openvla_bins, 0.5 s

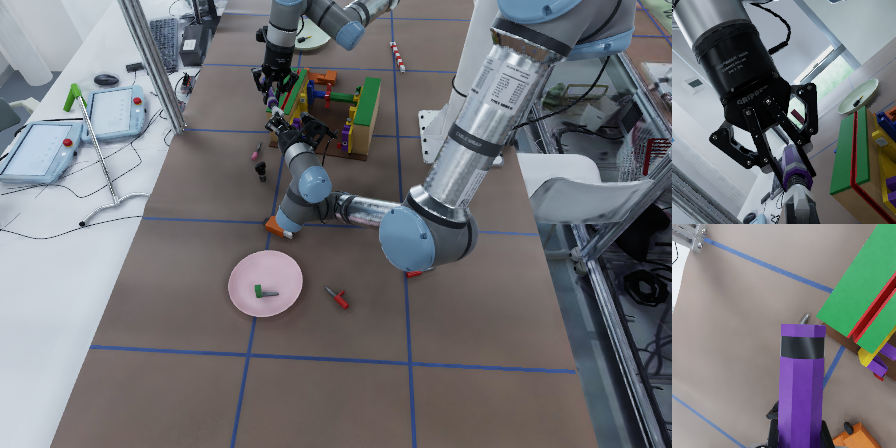R -191 -366 1221, -26 68 69, 90 -9 43, 31. L -161 -297 1163, -37 -69 62, 69 25 68, 11. Camera 1026, 0 -58 -82

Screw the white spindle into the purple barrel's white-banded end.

128 128 128 128 128 128 0 126 126 130 128 128 128 0
